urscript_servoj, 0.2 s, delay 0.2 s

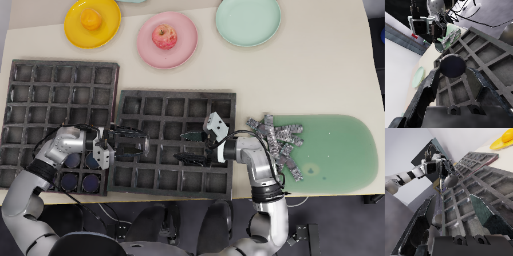R joints -35 -41 3 2 52 56 66, 271 -60 137, 10 99 -8, 79 -13 -60, 65. L joints -63 62 -65 19 -33 -47 -51, 281 45 126, -1 -93 -37, -72 27 -64, 47. Camera 147 -203 867, 22 16 -96, 2 -99 -16
servoj([-0.6123, -0.7098, 0.0577, 0.0314, 0.9040, 0.9799, 1.1554]) # right
rq_move(52) # right
servoj([-1.0942, 1.0841, -1.1373, 0.3352, -0.5787, -0.8281, -0.8829]) # left
rq_move(108) # left

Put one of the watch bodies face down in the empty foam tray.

servoj([-0.6748, -0.6867, 0.0938, 0.1169, 0.9268, 1.0328, 1.1975]) # right
servoj([-1.0220, 0.9816, -1.1009, 0.3744, -0.5940, -0.9353, -0.7789]) # left
rq_move(140) # left
